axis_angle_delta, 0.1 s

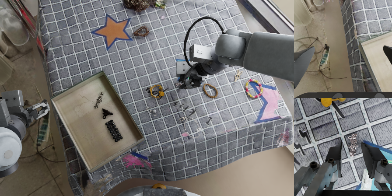R 504 -71 12, 0 38 -92, 100 0 0, 29. L 378 415 133, 63 14 -77, 23 -97 0, 98. Camera 107 43 966, 34 1 -94, 3 -100 0

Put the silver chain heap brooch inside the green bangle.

right position: 0.1 -0.1 -0.5; rotation: -1.00 -0.05 0.01 0.4; gripper: 0.0
left position: 0.0 0.0 0.0; gripper: 9.8
